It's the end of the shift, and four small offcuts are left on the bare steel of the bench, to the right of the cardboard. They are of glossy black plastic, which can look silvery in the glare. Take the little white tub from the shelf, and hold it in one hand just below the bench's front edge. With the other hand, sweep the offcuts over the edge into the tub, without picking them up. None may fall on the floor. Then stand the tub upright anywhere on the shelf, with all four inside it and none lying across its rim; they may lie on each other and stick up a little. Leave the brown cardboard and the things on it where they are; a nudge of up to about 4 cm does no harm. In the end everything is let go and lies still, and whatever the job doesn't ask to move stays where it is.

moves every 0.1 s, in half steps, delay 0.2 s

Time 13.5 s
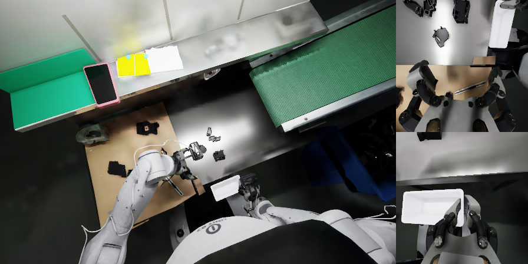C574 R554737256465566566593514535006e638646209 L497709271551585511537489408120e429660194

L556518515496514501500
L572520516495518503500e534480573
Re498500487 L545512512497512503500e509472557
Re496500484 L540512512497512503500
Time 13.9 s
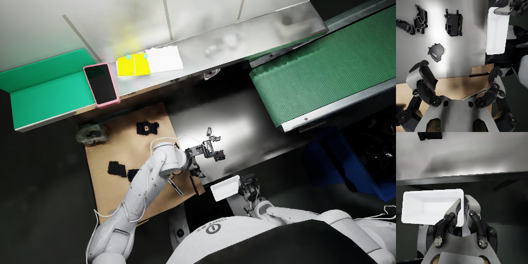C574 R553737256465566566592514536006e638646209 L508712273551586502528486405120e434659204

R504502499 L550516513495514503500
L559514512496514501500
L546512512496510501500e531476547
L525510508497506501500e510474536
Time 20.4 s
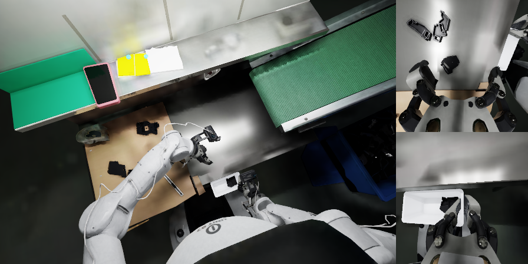C574 R553738260466566567593514534006e636647202 L512719287550587507547480414120e434645222

L497498503
L497500503
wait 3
L494504498499506502500
L491508495500512500500
L492522493500518500500
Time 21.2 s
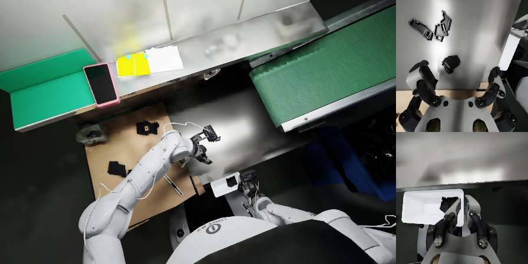C574 R553738260466566567593514534006e636647202 L511719287549587507547480414120e434645222

L490534491499520502500
L494538494499512502500
L499536497
L514522483498502499500
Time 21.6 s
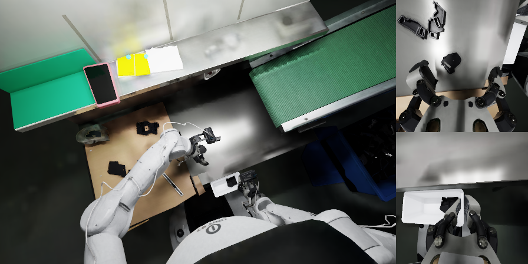C574 R553738260466566567593514534006e636647202 L509723286550587502537481409120e435645223

L524510470494502498500
L537500455493506496500
L543496442490508493500
L548494433486510490500
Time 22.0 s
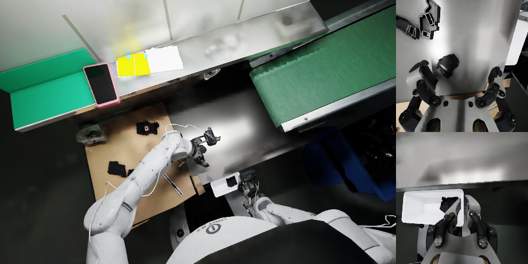C574 R553738260466566567593514534006e636647202 L511726284550586500536479409120e437646223

L544496432486512491500
L532500445489510495500e510520486
L532498443487512494500e513520485
L540496433482512490500
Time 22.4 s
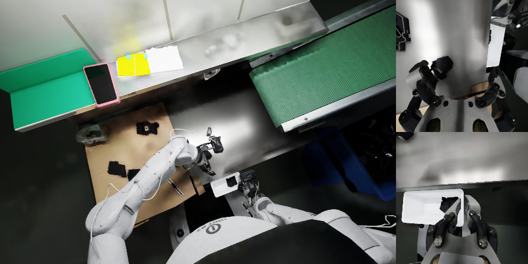C574 R553738260466566567593514534006e636647202 L519724273555583491529471409121e437648221

L534498444484510491500
L530496442484510491500
L531496432481512492500
L526500443485510495500
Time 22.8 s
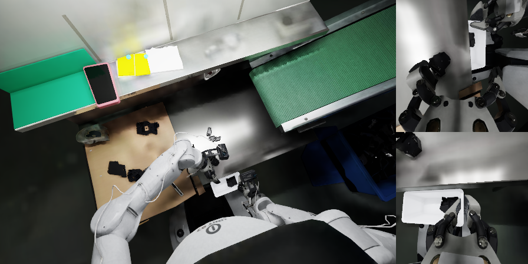C574 R553738260466566567593514534006e636647202 L526723263559578479520461410121e439651220

L523500453487508496500
L521500452487506494500
L521500454487504494500
L517502457487502496500
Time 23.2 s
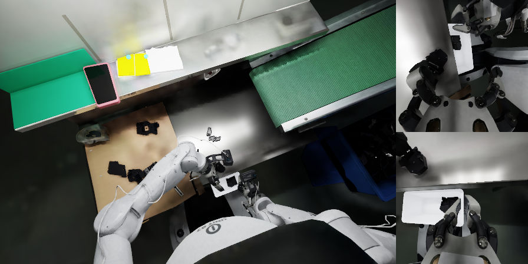C574 R553738260466566567593514534006e636647202 L531721254562572469513451414121e441652219

L516502461488502498500
L517502459488502498500
L518502455487502496500
L519502452485502495500
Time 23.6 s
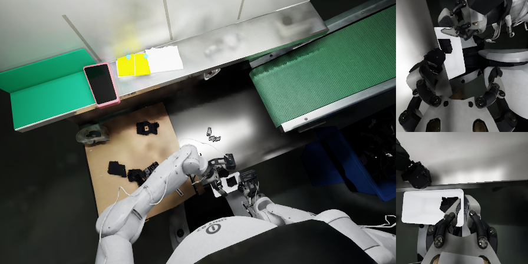C574 R553738260466566567593514534006e636647202 L535719248564567463511444418121e442654218

L513492479499502502500
L505482510514502509500
L501478544522502511500
L501480565524500510500
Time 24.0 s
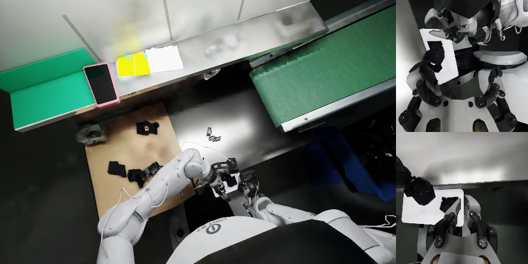C574 R553738260466566567593514534006e636647202 L537718244565566461511442420121e442655217

L502484561523500507500
R510500503 L502494561519498506500
R519500508 L502502568517498505500
R526500510 L502506576517498505500
